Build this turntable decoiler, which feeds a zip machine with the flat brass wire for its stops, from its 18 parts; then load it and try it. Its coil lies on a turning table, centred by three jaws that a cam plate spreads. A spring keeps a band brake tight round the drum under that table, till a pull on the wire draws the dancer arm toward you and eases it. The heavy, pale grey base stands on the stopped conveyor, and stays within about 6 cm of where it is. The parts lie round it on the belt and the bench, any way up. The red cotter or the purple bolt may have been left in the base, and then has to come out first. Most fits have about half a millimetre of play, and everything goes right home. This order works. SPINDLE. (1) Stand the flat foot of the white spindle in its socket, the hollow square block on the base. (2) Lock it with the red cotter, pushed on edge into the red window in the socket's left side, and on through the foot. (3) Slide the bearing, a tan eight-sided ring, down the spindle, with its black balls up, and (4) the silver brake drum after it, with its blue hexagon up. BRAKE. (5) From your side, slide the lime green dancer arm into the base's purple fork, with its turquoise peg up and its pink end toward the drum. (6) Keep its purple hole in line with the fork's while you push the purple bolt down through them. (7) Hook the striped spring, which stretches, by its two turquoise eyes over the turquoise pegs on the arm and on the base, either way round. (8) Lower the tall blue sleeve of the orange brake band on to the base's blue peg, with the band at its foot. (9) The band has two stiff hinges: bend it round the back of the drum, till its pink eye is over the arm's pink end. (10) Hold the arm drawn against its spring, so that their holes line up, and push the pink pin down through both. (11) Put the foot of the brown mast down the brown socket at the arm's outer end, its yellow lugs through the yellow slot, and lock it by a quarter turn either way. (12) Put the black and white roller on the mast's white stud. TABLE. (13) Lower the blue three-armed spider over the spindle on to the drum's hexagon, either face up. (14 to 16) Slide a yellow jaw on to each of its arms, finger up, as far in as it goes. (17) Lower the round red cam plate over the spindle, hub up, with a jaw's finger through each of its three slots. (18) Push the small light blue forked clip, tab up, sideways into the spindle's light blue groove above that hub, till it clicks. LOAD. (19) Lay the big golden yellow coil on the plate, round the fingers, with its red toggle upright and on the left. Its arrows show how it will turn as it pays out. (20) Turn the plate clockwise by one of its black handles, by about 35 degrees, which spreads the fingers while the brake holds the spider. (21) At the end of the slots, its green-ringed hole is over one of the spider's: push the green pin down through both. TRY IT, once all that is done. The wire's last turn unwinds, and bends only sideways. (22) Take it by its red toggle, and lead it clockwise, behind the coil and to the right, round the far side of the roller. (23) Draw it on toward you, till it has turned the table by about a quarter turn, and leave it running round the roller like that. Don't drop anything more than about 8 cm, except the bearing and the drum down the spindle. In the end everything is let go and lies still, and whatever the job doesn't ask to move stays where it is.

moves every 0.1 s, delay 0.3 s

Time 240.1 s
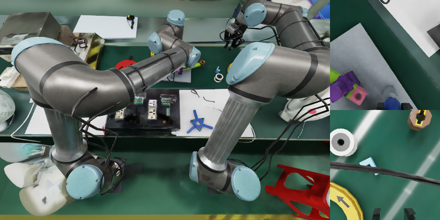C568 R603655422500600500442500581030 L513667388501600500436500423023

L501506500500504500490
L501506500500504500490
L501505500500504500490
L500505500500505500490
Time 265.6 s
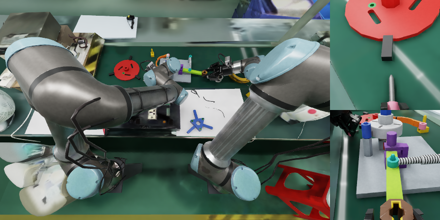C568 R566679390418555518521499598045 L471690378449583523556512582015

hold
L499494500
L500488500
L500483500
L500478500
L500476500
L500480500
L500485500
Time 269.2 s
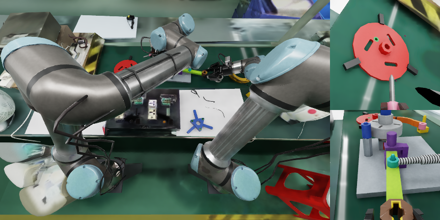C568 R566679389418555518521499598045 L479647402444578529474450583015

L499494505504495499490
L499498502502497500490
hold
hold
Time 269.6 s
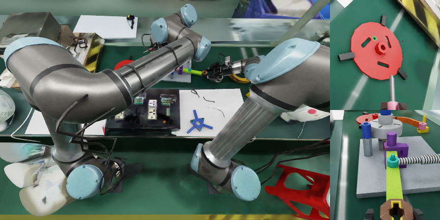C568 R566679389418555518521499598045 L479641405443577530461443572015

hold
L500502501
hold
hold
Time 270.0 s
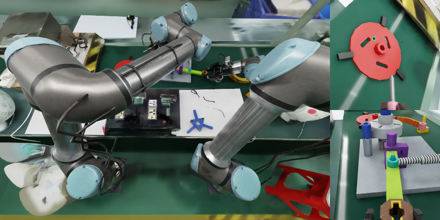C568 R566679389418555518521499598045 L479640405443576530460442571015

hold
hold
hold
L501500501502498499490
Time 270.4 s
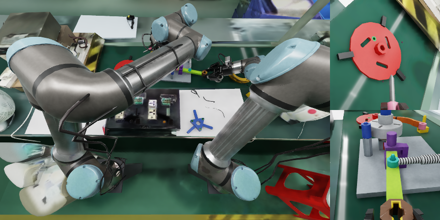C568 R566679389418555518521499598045 L479641406443576530460442571015

L503501502504496498490
L505502505506493497490
L508503507509490496490
L510503509512486495490
L513504511514483494490
L515505512517480493490
L516507513519478492490
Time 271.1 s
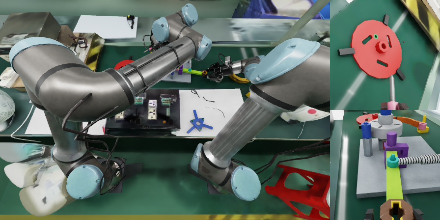C568 R566679389418555518521499598045 L480641407442576531455440566015

L518508515521476491490
L519509516523474491490
L520509517525473490490
L521510517526472489490
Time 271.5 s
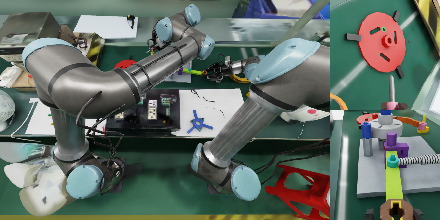C568 R566679389418555518521499598045 L483642410442575532443435549015

L522511517528471488490
L523512517529470488490
L523512517529469487490
L524513517530469487490
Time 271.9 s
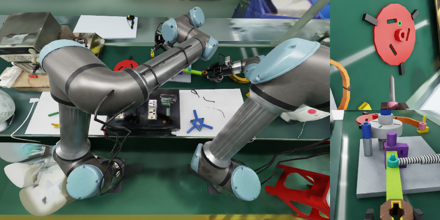C568 R566679389418555518521499598045 L487645414440573533429433521015

L524513517530469486490
L523514517530470486490
L523514516530471486490
L522514515529472486490
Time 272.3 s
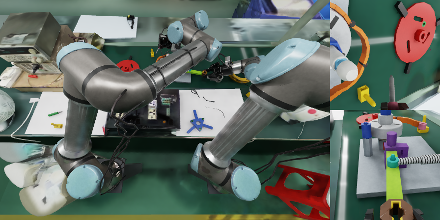C568 R566679389418555518521499598045 L492648418439571535422439486015

L521514514528473487490
L520513513527474487490
L519513513526476487490
L517512511524477488490
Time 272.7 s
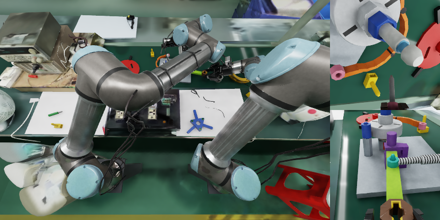C568 R566679389418555518521499598045 L498651422438569538423456453015

L516511510522480489490
L514510509520482490490
L513509508518484491490
L511508506515487492490
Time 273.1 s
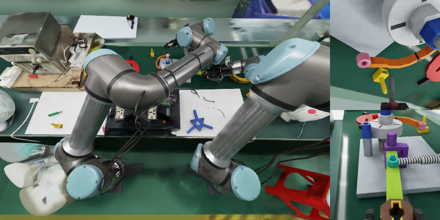C568 R566679389418555518521499598045 L502654425437567539432477430015

L509506505512489494490
L507505503508492496490
L505503502505495497490
L503502501503497499490
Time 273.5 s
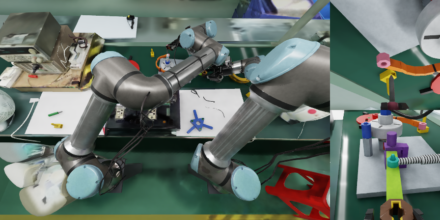C568 R566679389418555518521499598045 L505656427436565541442493419015

L502501500
hold
hold
hold
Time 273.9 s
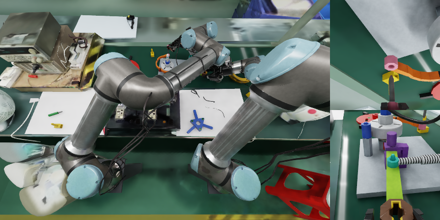C568 R566679389418555518521499598045 L506657428436565541446499416015

hold
hold
hold
hold
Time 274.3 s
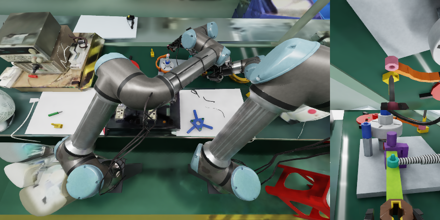C568 R566679389418555518521499598045 L506657428435564541446500416015

L499503500
L499506500
L499509500
L499512499500500501490
L499513499
L499514499
L499514500
L499514500
L499514500
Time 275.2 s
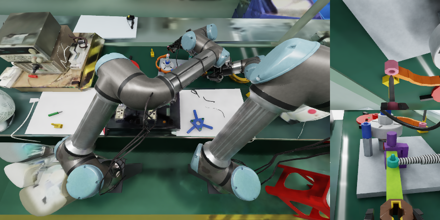C568 R566679389418555518521499598045 L506660428435564541446500416015

L499514500
L504511499
L508508498
L514505496
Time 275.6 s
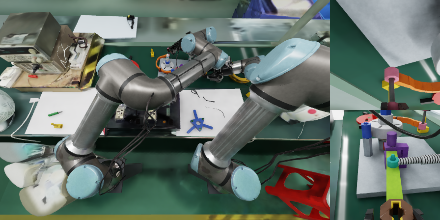C568 R566679389418555518521499598045 L506663428435564541446500416015

L518502494
L520500492
L521500490
L521500488
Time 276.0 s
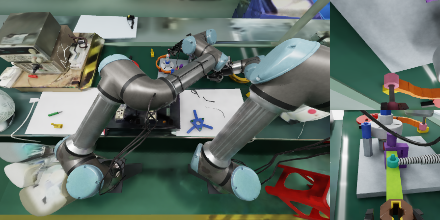C568 R566679389418555518521499598045 L508665427435564541446499416015

L520500487
L520499485
L519499484
L518499483
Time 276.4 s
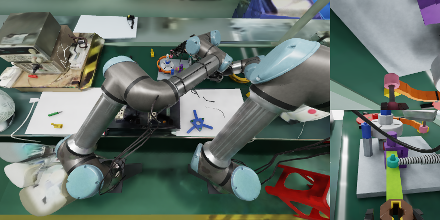C568 R566679389418555518521499598045 L513665425435564541446499416015

L517499482
L516499482
L515499481
L514498480
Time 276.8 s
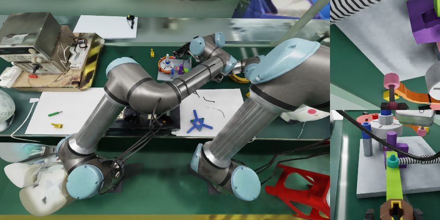C568 R566679389418555518521499598045 L518665422435564541446499416015

L512497479
L510497478
L509497478
L507497482
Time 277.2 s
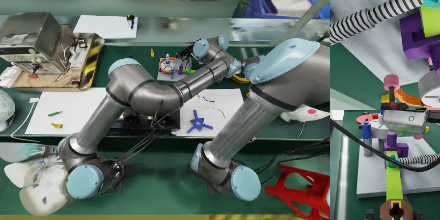C568 R566679389418555518521499598045 L521665417435564541446499416015

L505497483
L503497484
L502497485
L501498488
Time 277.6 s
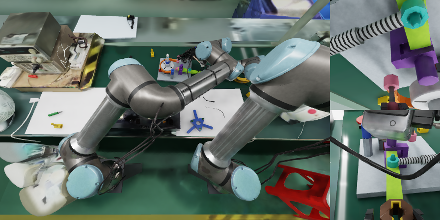C568 R566679389418555518521499598045 L524665412435564541446499416015

L500498489
L499498489
L498498490
L498497490
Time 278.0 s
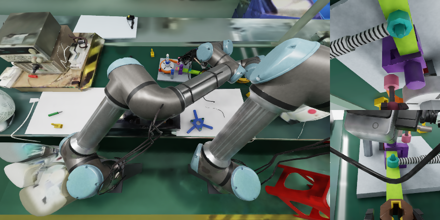C568 R566679389418555518521499598045 L524665409435564541446499416015

L498497491
L497497492
L497498492
L497498493
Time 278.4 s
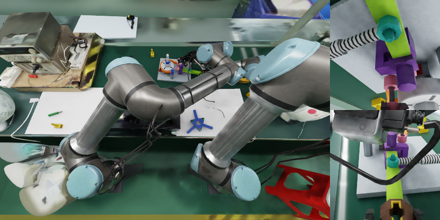C568 R566679389418555518521499598045 L524665406435564541446499416015

L497498494
L497498494
L498498495
L498498495
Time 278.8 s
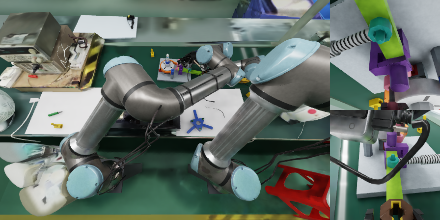C568 R566679389418555518521499598045 L524665405435564541446499416015

L498497496
L498498496
L498498496
L498498496
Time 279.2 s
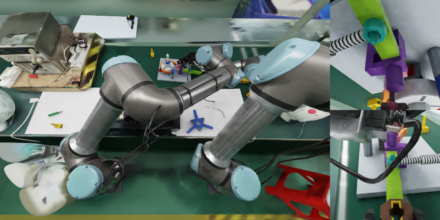C568 R566679389418555518521499598045 L523665403435564541446499416015

L498498496
L498498496
L498498496
L497498496
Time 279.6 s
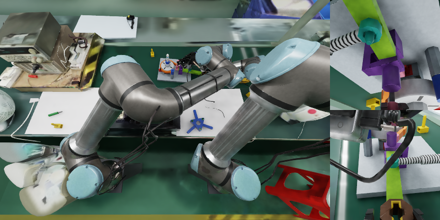C568 R566679389418555518521499598045 L523665403435564541446499416015

L498498496
L498498497
L499498498
L499498498
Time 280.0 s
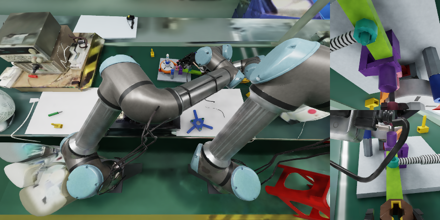C568 R566679389418555518521499598045 L522665402435564541446499416015

L499498499
L500498499
L500498500
hold
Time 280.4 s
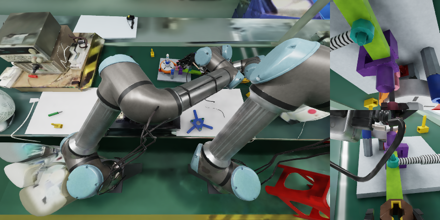C568 R566679389418555518521499598045 L522665401435564541446499416015

hold
hold
hold
hold
